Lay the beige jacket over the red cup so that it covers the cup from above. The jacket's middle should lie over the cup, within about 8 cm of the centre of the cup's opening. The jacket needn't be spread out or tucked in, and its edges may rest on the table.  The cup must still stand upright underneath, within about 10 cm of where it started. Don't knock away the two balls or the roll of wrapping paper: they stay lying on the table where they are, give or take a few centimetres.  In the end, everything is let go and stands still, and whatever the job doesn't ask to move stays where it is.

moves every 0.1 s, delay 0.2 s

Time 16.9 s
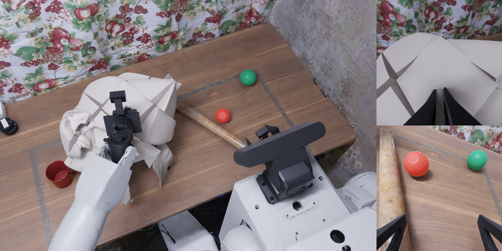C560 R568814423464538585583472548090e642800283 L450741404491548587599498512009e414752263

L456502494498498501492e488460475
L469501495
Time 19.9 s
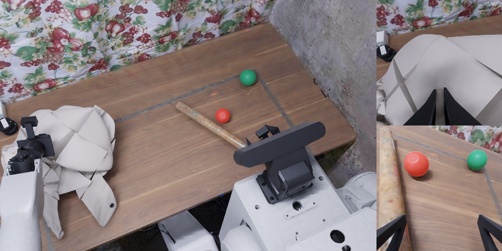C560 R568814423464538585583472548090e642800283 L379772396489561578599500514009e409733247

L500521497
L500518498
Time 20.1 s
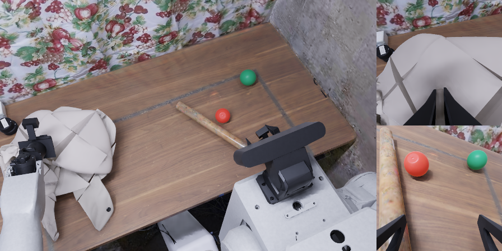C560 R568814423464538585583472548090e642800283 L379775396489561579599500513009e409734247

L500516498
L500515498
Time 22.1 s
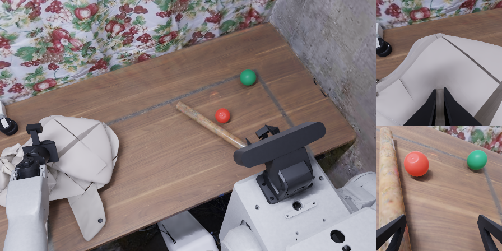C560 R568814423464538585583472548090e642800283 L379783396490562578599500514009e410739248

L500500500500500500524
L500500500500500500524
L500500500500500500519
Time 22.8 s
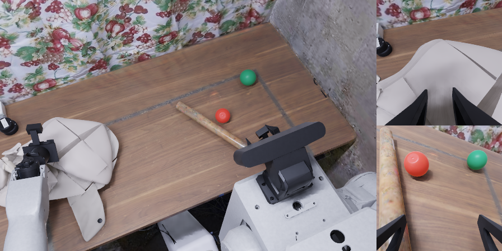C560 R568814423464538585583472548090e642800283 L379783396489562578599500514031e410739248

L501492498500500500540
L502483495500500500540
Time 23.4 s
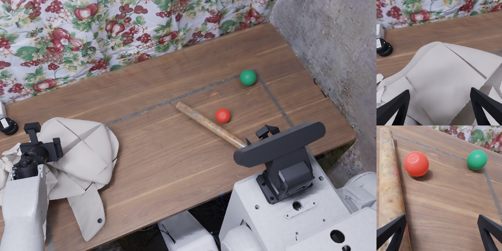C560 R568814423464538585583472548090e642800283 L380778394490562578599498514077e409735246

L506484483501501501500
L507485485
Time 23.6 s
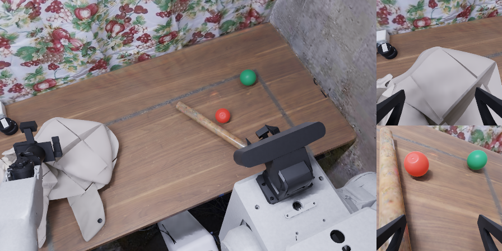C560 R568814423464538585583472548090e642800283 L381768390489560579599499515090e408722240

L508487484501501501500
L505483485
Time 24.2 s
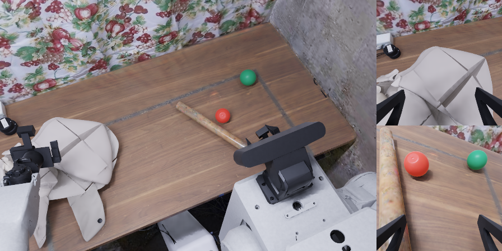C560 R568814423464538585583472548089e642800283 L384760382489558580599500514090e408699235

hold
hold
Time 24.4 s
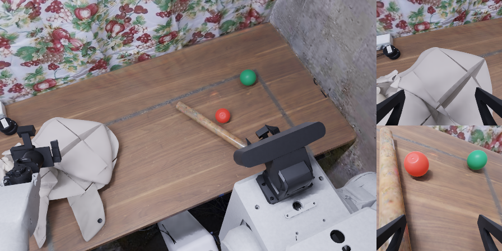C560 R568814423464538585583472548089e642800283 L384760382489558581599500513090e408699235

hold
hold
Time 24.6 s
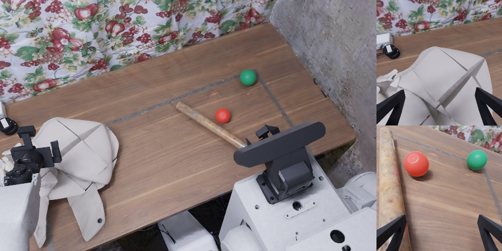C560 R568814423464538585583472548089e642800283 L384761382489558581599500513090e408699235

hold
hold
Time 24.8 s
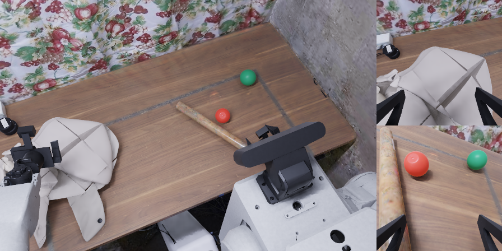C560 R568814423464538585583472548089e642800283 L384761382489558581599500513090e408699235

hold
hold
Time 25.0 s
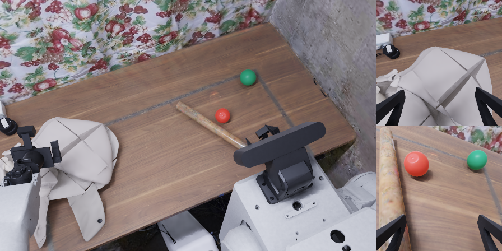C560 R568814423464538585583472548089e642800283 L384761382489558581599500514090e408699235

hold
hold
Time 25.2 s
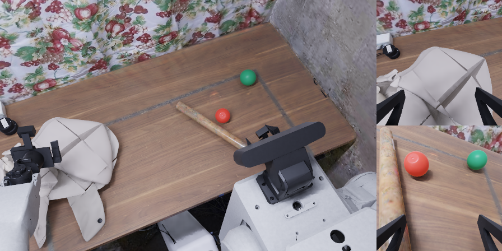C560 R568814423464538585583472548089e642800283 L384761382489558581599500514090e408699235

hold
hold
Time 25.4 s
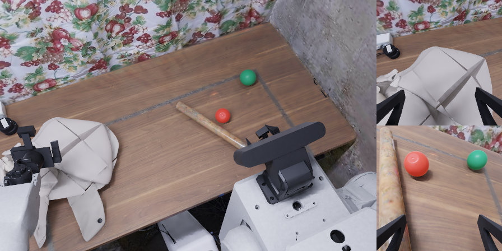C560 R568814423464538585583472548089e642800283 L384761382489558581599500514090e408699235

hold
hold
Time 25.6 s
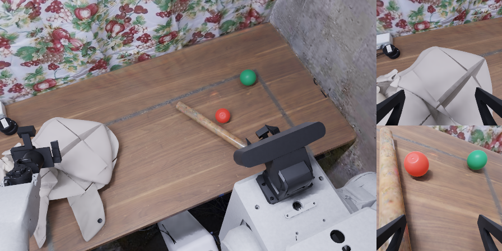C560 R568814423464538585583472548089e642800283 L384761382489558581599500514090e408699235

done
